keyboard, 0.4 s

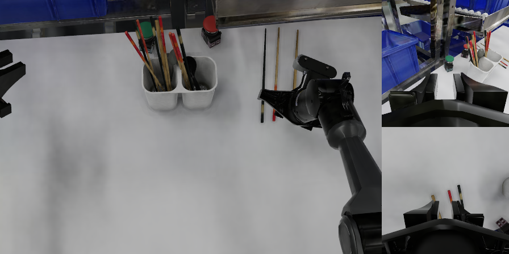R 200 954 341, -11 97 21, -93 -18 33, 21. L -304 757 360, 63 44 64, 74 -9 -66, 21. Camera 1019, 0 95 31, 100 0 0

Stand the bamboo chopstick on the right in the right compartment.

R> d6 f12 w1 q5 l4
